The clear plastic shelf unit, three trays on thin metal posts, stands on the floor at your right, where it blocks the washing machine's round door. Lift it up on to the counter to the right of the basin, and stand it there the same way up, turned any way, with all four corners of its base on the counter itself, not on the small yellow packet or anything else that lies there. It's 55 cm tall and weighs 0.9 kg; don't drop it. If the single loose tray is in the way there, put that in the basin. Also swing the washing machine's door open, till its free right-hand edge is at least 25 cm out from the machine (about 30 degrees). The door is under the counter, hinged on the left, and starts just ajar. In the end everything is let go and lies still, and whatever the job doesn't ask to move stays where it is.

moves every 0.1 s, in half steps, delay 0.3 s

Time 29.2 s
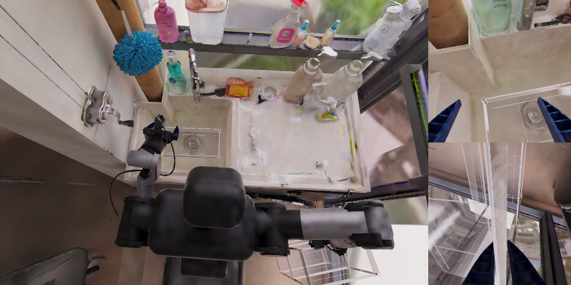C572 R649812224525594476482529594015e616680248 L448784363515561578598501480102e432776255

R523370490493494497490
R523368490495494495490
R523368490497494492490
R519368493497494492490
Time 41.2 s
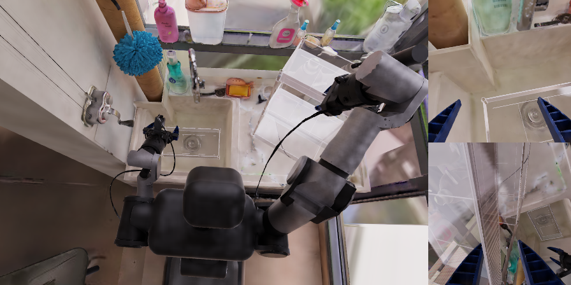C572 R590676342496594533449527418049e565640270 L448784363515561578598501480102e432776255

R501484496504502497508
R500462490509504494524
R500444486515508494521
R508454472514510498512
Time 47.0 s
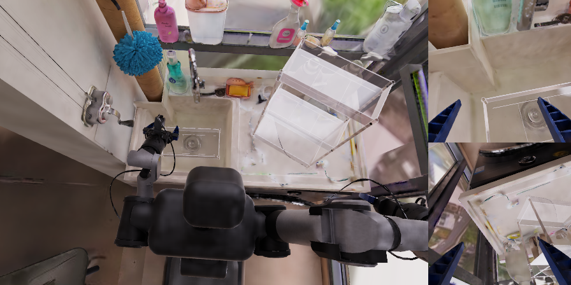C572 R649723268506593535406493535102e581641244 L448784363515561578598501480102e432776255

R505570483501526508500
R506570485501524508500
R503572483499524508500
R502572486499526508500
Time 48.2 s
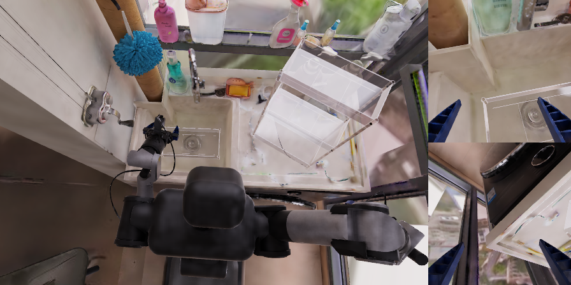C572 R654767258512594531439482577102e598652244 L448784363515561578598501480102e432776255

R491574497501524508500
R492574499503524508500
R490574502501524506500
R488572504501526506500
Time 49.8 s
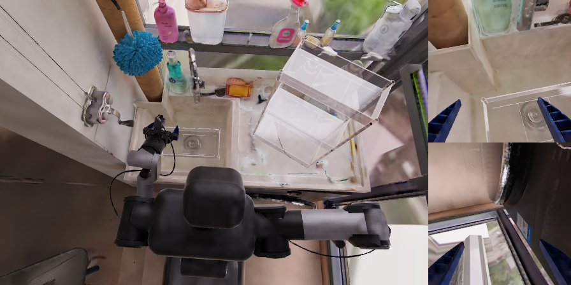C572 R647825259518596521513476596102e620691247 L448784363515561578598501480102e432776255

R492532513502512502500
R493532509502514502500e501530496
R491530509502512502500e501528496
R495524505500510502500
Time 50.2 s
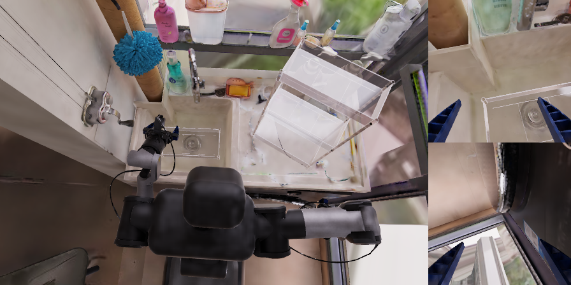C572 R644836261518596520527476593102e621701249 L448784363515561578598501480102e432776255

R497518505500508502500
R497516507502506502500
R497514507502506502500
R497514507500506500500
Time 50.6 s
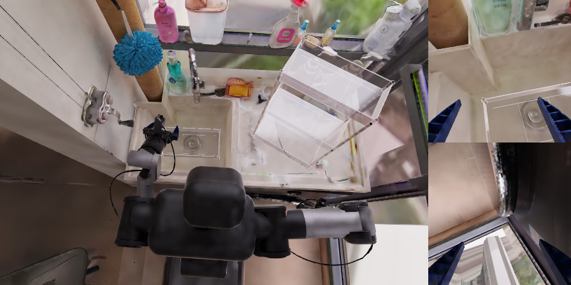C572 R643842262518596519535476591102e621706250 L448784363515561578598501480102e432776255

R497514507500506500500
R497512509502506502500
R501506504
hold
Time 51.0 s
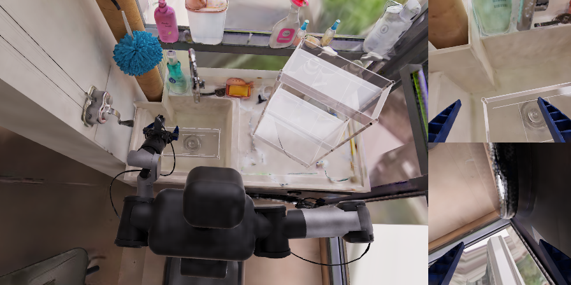C572 R642845263518597518539476589102e621709250 L448784363515561578598501480102e432776255

hold
hold
R497516507500498500500
R492532511502496502500
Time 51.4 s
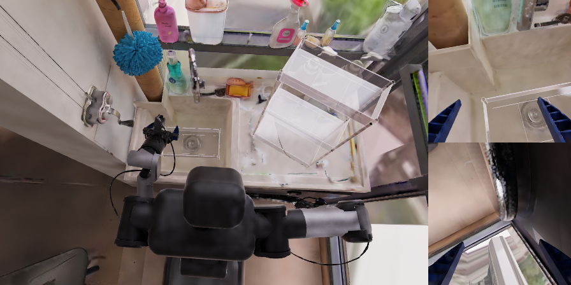C572 R642846264518597519541475588102e621711250 L448784363515561578598501480102e432776255

R484552517
R484562517504496501500
R485570519504494501500
R490570514
R494570511
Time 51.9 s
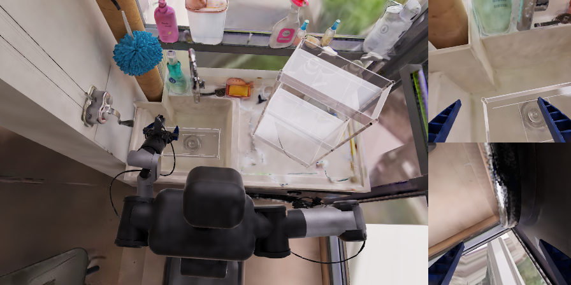C572 R640853266517596521539474589102e620718251 L448784363515561578598501480102e432776255

R497570509502500502500
R503558504
R508546497
R503524495
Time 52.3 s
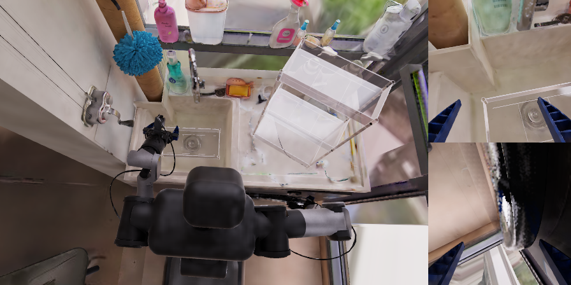C572 R637868269515596523536473589102e615732250 L448784363515561578598501480102e432776255

R500508488498504498500
R496502464495508497500
R488502449493508497500
R483500434492510499500
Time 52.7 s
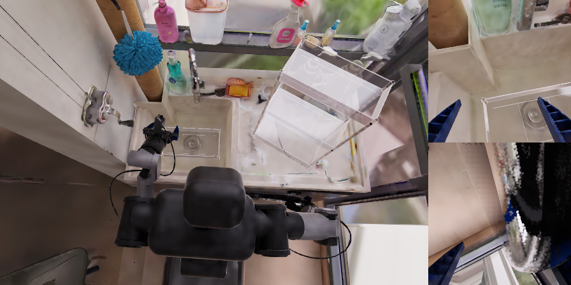C572 R637876269515596523538473589102e610741246 L448784363515561578598501480102e432776255

R478500427490512500500
R477500429489512498500
R475498429489512498500
R471496434491512497500
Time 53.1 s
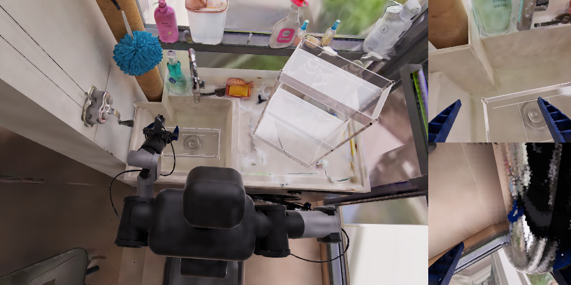C572 R635876258519597518544476586102e611740247 L448784363515561578598501480102e432776255

R469494434491512497500
R465496435492512499500
R463496433490514500500
R461496433490514500500
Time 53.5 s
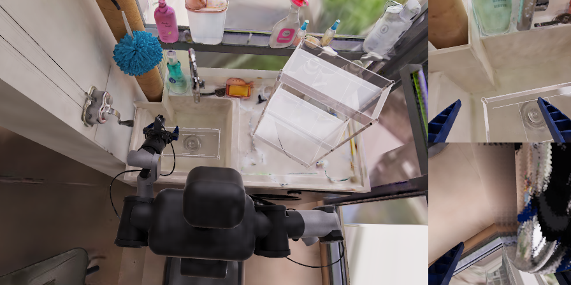C572 R630876244522597509552480583102e611740247 L448784363515561578598501480102e432776255

R453498435490512500500e496504474
R452498439490512500500e495506470
R448498439492516501500
R459498456494512501500
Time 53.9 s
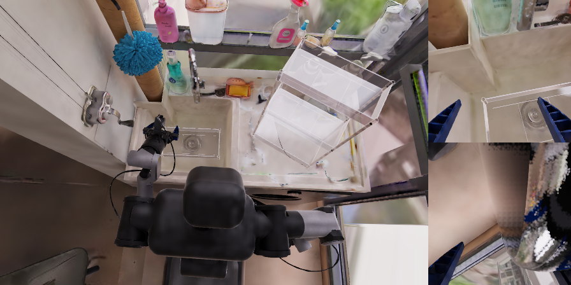C572 R623875232524597501559484579102e611740246 L448784363515561578598501480102e432776255

R470498466494508501500
R488492486
R497484494
R509458503
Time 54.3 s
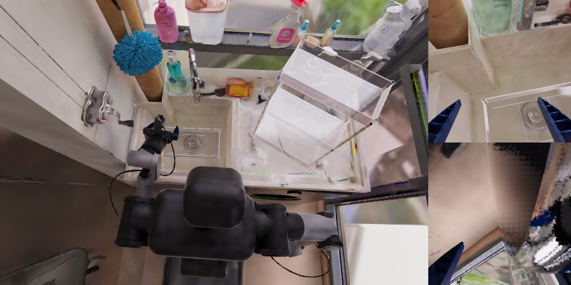C572 R614874222524597494566488574102e610741242 L448784363515561578598501480102e432776255

R513438508
R514412512
R512396510
R507394505e532404495
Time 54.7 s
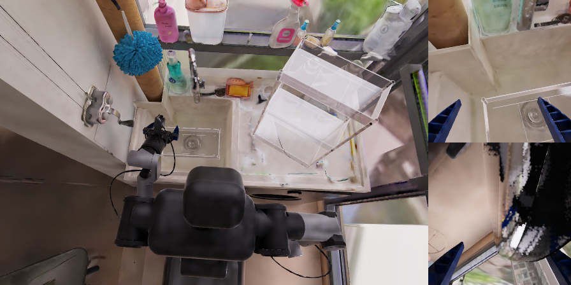C572 R613869221523597492567490574102e613736242 L448784363515561578598501480102e432776255

R502400502e521408493
R500422498
R502440498
R500468500
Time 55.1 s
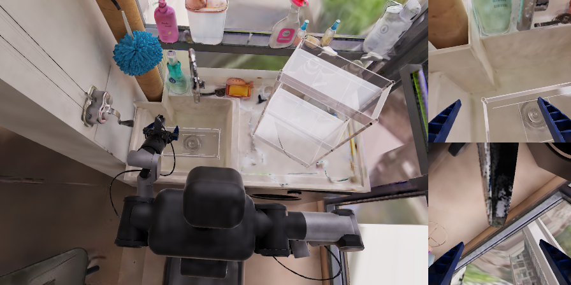C572 R615849222523597492567490574102e619720243 L448784363515561578598501480102e432776255

R504490499
hold
hold
hold
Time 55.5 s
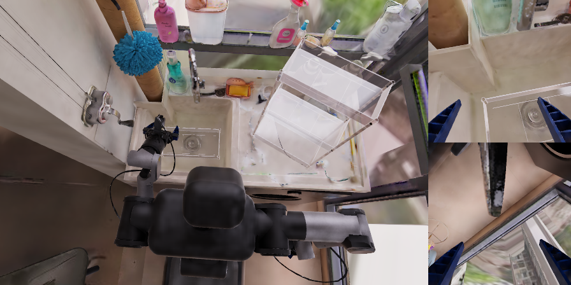C572 R615839222523597493567490574102e621710243 L448784363515561578598501480102e432776255

hold
hold
hold
hold
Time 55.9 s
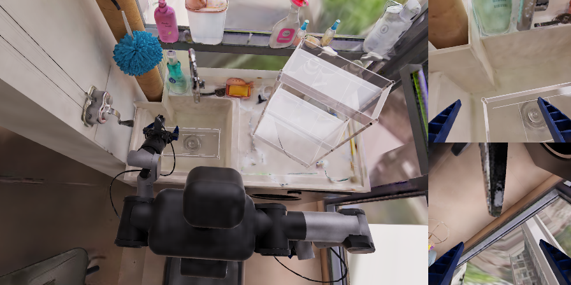C572 R615839222523597493567490574102e621710243 L448784363515561578598501480102e432776255

hold
hold
hold
hold
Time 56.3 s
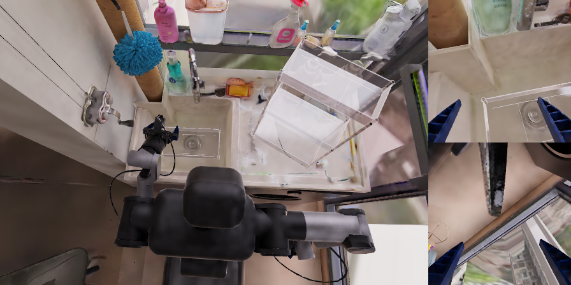C572 R615839222523597492567490574102e621710243 L448784363515561578598501480102e432776255

hold
hold
hold
hold
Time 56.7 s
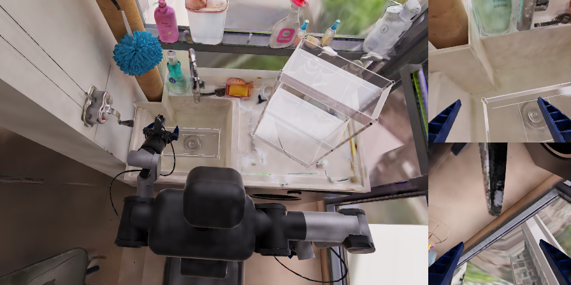C572 R615839222523597492567490574102e621710243 L448784363515561578598501480102e432776255

done
